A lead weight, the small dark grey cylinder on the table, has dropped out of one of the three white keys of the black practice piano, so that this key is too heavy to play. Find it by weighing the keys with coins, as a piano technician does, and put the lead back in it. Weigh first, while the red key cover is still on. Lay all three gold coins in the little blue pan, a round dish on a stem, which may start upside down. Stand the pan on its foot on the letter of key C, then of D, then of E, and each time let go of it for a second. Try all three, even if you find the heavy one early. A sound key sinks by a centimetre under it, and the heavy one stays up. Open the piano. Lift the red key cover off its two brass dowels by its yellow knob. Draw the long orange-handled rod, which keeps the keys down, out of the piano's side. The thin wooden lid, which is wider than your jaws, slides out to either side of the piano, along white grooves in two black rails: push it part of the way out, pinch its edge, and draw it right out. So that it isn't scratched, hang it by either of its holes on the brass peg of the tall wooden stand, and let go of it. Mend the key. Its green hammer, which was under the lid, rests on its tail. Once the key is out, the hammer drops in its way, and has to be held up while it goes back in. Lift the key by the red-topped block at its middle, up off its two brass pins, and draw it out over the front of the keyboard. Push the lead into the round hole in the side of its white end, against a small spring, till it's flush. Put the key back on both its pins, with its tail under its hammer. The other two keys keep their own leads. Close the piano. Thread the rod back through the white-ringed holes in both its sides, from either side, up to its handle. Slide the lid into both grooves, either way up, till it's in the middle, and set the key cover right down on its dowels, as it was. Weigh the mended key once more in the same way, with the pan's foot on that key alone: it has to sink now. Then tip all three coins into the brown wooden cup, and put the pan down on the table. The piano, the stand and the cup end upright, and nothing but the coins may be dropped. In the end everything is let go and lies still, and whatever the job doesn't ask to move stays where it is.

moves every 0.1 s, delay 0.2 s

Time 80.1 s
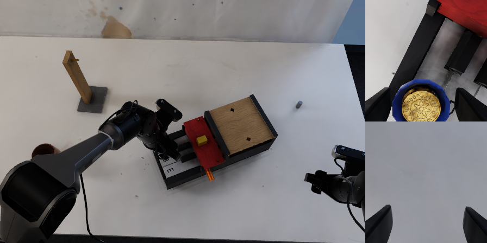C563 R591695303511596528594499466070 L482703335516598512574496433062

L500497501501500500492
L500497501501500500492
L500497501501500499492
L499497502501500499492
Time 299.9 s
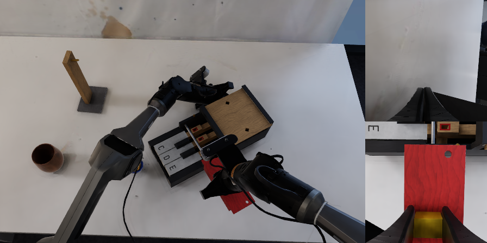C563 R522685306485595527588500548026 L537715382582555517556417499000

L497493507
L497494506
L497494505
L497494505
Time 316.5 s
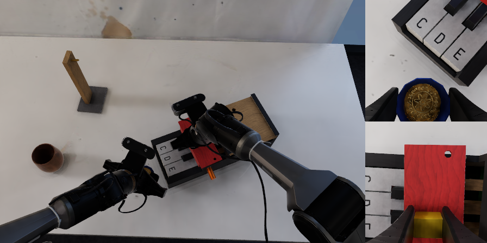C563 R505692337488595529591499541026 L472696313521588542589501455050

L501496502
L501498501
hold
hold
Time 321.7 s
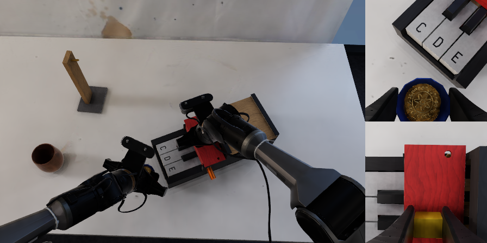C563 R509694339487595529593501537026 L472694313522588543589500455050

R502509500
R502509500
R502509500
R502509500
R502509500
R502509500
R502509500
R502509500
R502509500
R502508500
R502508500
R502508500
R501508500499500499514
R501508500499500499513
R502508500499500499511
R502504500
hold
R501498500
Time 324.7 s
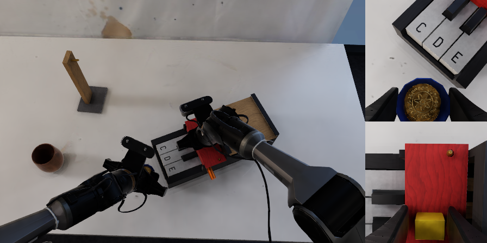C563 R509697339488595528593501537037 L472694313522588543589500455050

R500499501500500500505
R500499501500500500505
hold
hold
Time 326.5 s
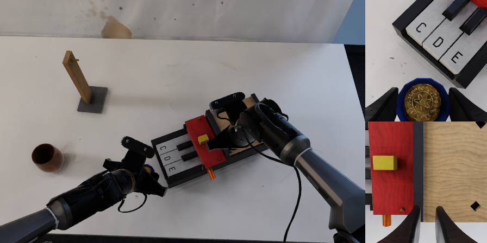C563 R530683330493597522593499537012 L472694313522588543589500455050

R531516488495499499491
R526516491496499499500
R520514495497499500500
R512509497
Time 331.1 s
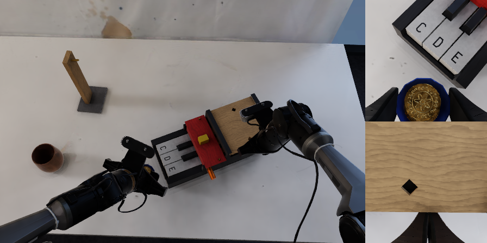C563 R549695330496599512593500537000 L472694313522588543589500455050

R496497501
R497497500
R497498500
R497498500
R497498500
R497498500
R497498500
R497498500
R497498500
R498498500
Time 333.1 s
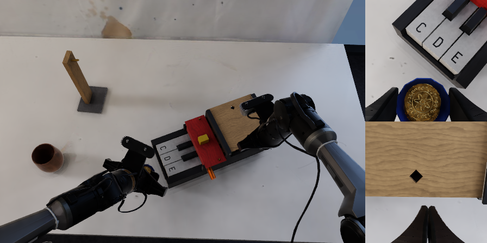C563 R548688332495599512593500537000 L472694313522588543589500455050

R497497542507500503500
R496498545508500503500
R495497547509500504500
R495496548510500504500
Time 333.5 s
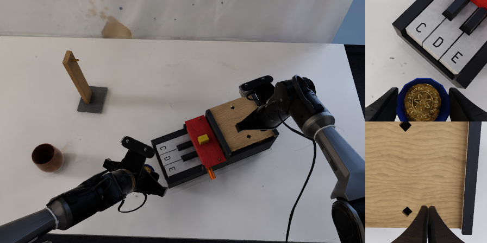C563 R546685344492598519593500537000 L472694313522588543589500455050

R495496548510499504500
R495497548510499504500
R495496549510500504500
R496496548510500504500
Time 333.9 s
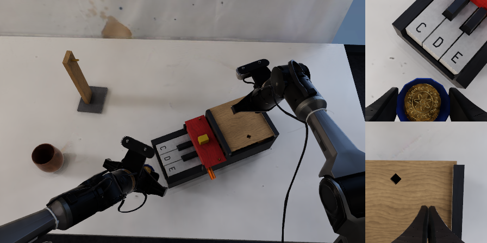C563 R544685359489596527593500537000 L472694313522588543589500455050

R497502546508500502500
R498508541506500501500
R500509531504500501500
R503513518501500500500
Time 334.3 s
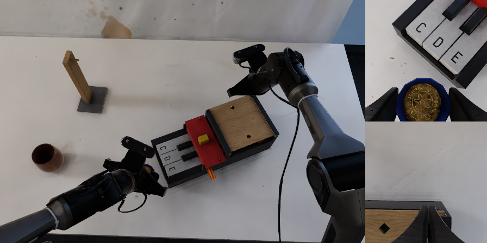C563 R541686373485593534593501538000 L472694313522588543589500455050

R504514509499500499500
R505514505498500498500
R505509504
R506505499498500498500
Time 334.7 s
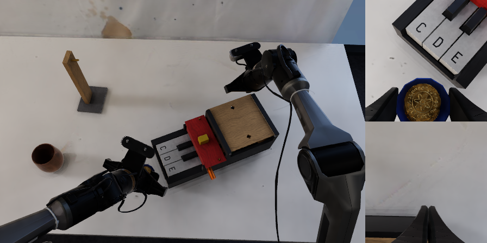C563 R541691378486593533593501538000 L472694313522588543589500455050

R507503496498500498500
R508503495498501498500
R509502494498501498500
R509502492497500497500
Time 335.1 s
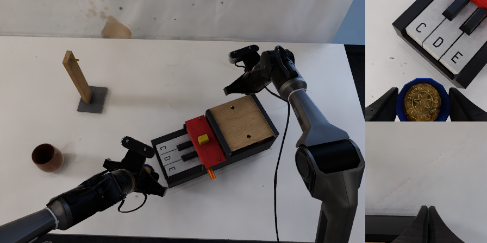C563 R541694378486594530593501538000 L472694313522588543589500455050

R509500493498500498500
R508499493498500498500
R508498494
R508497495
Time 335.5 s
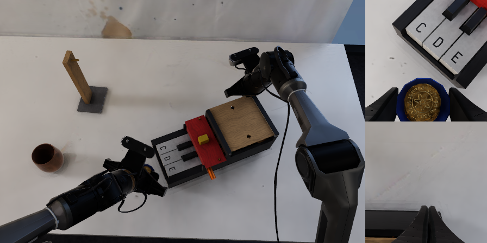C563 R542695376487595527592501538000 L472694313522588543589500455050

R508497496
R508498496
R508498496
R507498496
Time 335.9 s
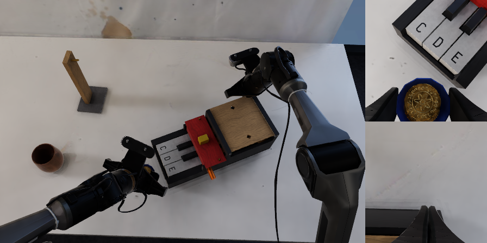C563 R542695375487595527592501538000 L472694313522588543589500455050

R507498496
R508498497
R508498497
R507498497
R507498497
R507498497
R507498497
R508498497
R508498495
R508499495
R509500494
R509501494
R508501496
R507501498
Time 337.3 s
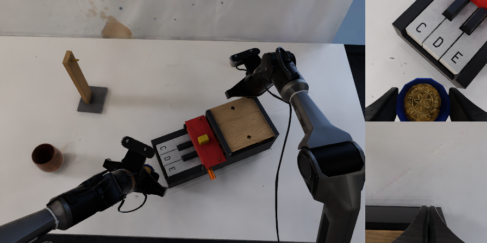C563 R542694374487595527593501538000 L472694313522588543589500455050

R507501499
R507501499
R507501499
R507501499
R507501500
R506501500
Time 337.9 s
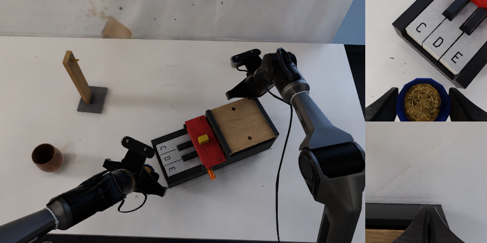C563 R543694373487595527593502538000 L472694313522588543589500455050

R505501501
R505501501
R505501501
R505501501
R505501501
R505501501
R505501501
R505501501
R504501501
R504501501
R504501501
R504501501
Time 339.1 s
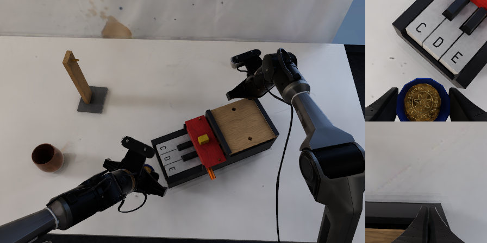C563 R543694373487595527592501538000 L472694313522588543589500455050

R504501501
R504501501
R504501501
R503501501
R503501501
R503501500
R503501500
R503501501
R503501501
R503501501
R500492510502501500500
R497482519505501501500
R504471520511503503500
R510461520517505505500
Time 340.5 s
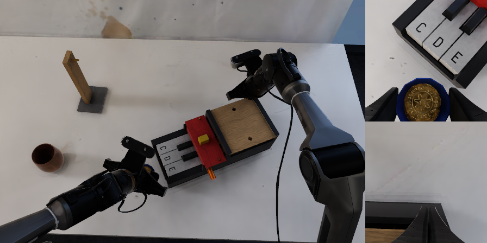C563 R543694373488596526592501538000 L472694313522588543589500455050

R517470507513508505500
R514480493507509505500
R514490486502510504500
R516495483500511504500
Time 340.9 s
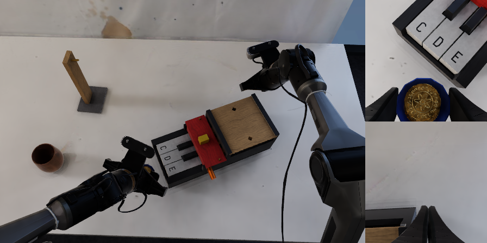C563 R554687377491592537595498530000 L472694313522588543589500455050

R518495483500511503500
R517495484501511503500
R517495485501511503500
R518495485501511503500
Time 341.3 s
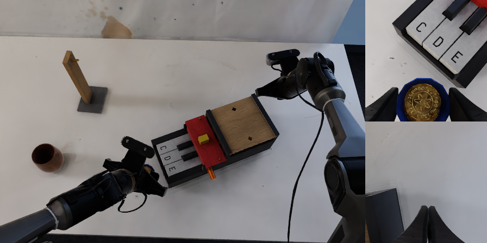C563 R565689370496594535599498517000 L472694313522588543589500455050

R518495485501511503500
R518496485501511503500
R519496485502511503500
R518496486502511502500
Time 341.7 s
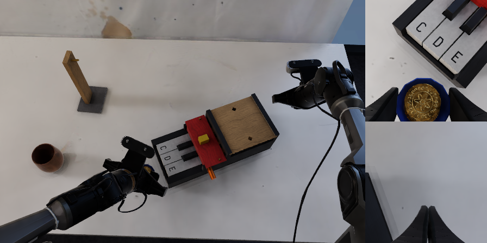C563 R577690362501595532600498503000 L472694313522588543589500455050

R517496487502511502500
R515496489502510502500
R511496491502508502500
R507495495503507502500
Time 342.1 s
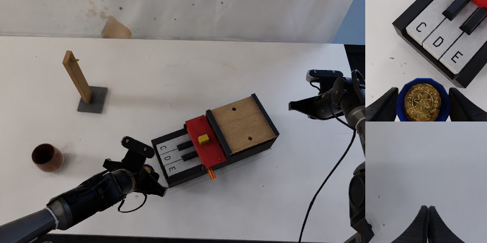C563 R589692355505596529599498489000 L472694313522588543589500455050

R499494500503504502500
R496493502504503502500
R495493502504503502500
R494493502504503502500
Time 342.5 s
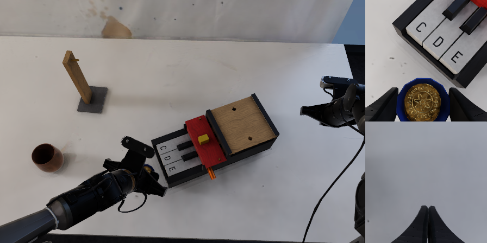C563 R596693350508596526598497481000 L472694313522588543589500455050

R494493503504502502500
R493493504504502502500
R493493505504501502500
R492493505504501502500
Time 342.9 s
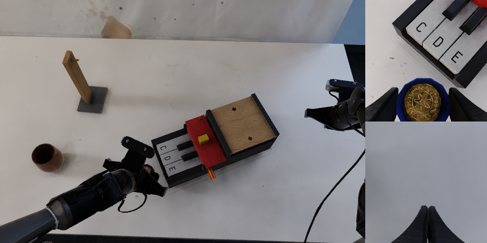C563 R599693348509596526597497477000 L472694313522588543589500455050

R491493506504501502500
R488492508504500502500
R487492509504499502500
R486492509504499502500
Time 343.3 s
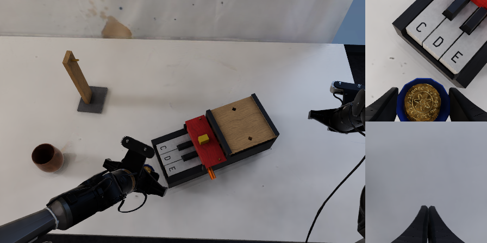C563 R601694346510596525597497475000 L472694313522588543589500455050

R486492509504499501500
R485492510504499502500
R485492510504499502500
R484492510504499502500
R484492510504499502500
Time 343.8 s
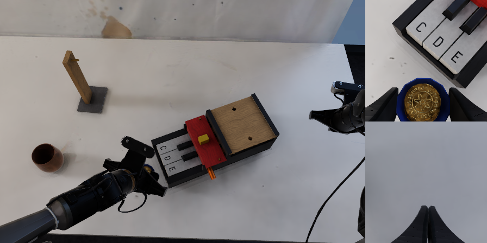C563 R601694346510596525597497474000 L472694313522588543589500455050

R484492510504499502500
R484492510504499502500
R484492510504499502500
R486492509504499502500
R490493508503499501500
R494495506
R496496505
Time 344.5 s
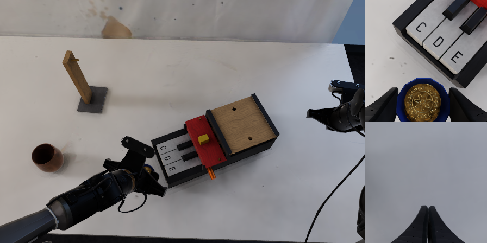C563 R599693347509596526597498474000 L472694313522588543589500455050

R497497504
R497497504
R497497503
R497497503
R497497503
R497497503
R497497503
R497498503
R498498503
R499499502
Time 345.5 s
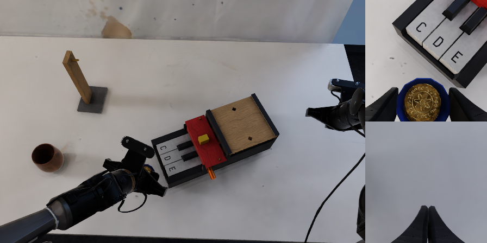C563 R598692348509596527597498475000 L472694313522588543589500455050

hold
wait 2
L512499505
L524498510
L521499509
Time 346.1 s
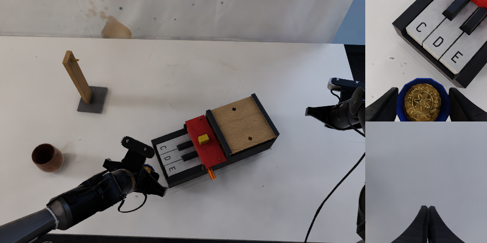C563 R598692348509596528597498475000 L473694314522587543589500455050

L519503509
L517506508499501503500
L518507508498501503500
L515507507
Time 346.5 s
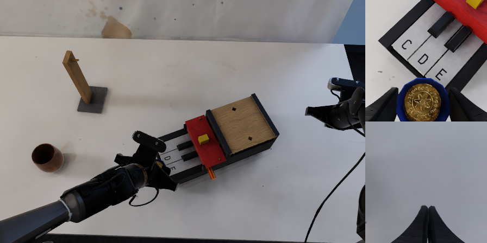C563 R598692348509596528597498475000 L481692317524586544589498455050

L510506504
L507508503
L506509502
L506509502
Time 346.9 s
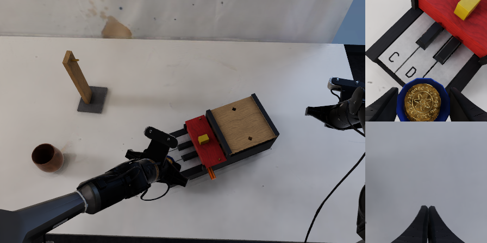C563 R598692348509596528597498475000 L486693319524587543589498454050

L506509502
L506508503
L506508503
L504507502
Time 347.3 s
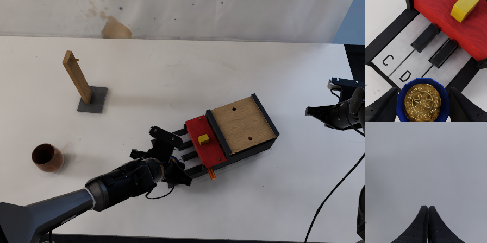C563 R598692348509596528597498475000 L488694320523587543589499455050

L502506501
L501505500
L501504500
L501504500
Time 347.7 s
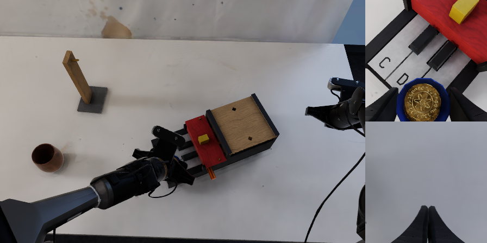C563 R598692348509596528597498475000 L489695320523587543589499455050

L501504500
L500504500
L500504500
L500504500
L500503500
L500503500
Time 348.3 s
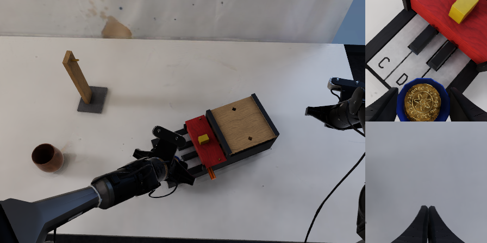C563 R598692348509596528597498475000 L490696320522588543589499455050

L500503500
L500503500
L500503500
L500502500
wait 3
L501503501
L501506502
L501505501
L501504501500501499500
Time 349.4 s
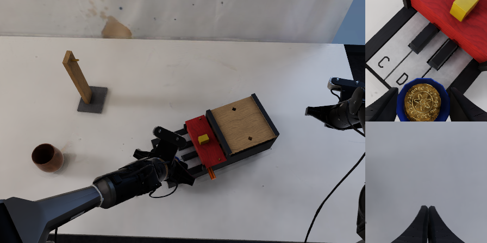C563 R598692348509596528597498475000 L490697321522588542589500454050

L500505501
L500506501
L498507501
L497506500
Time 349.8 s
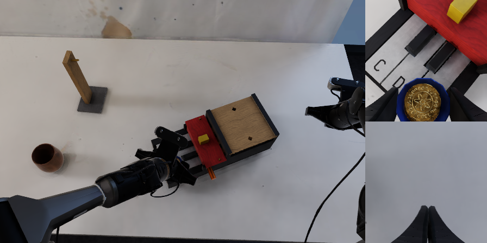C563 R598692348509596528597498475000 L491698321523587543589499454050

L496505500
L496504499499500500519
L496504499499500500519
L495504499499500500511
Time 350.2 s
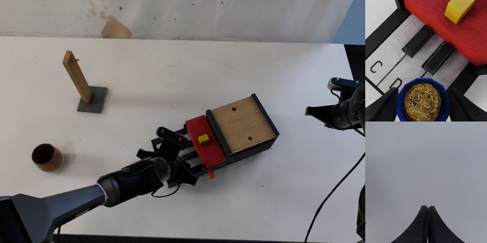C563 R598692348509596528597498475000 L492698321524587542588499453053

L495504499
L495504499
L495504498
L496504498
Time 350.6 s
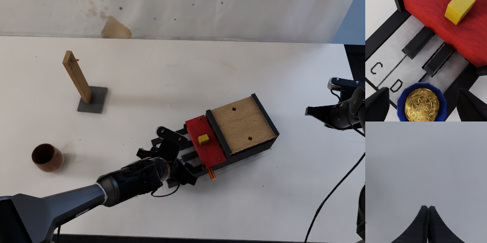C563 R598692348509596528597498475000 L492698322524587543588499453068

L496504498
L496504498
L496504498
L496504498
L496503499
L497501499
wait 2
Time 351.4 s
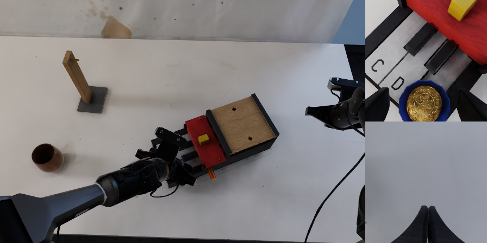C563 R598692348509596528597498475000 L491699321524588542588499453068

hold
L500502499501500499500
L501505499502500498500
L501505499502500497500
L501504500502500497500
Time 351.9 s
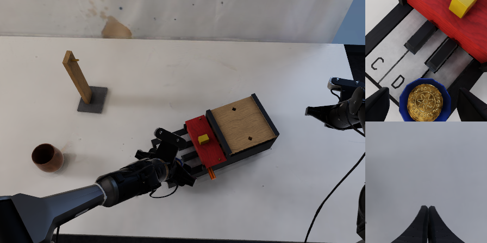C563 R598692348509596528597498475000 L490700321524588542588498453068

L501504500502500497500
L501504500502500498500
L501503500
L501502501502500499495
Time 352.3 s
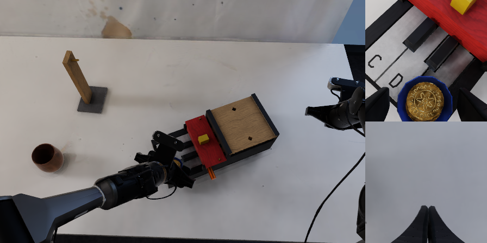C563 R598692348509596528597498475000 L490702321527586543589496454068

L501501500501500500495
L501501500501501500492
L501501499500501500492
L501501499500501500492
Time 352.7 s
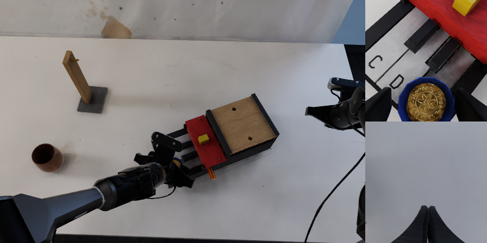C563 R598692348509596528597498475000 L490702321527585545589495455062

L501501499500501501492
L501501499500501501492
L500501500500501501492
L500501500500501501492
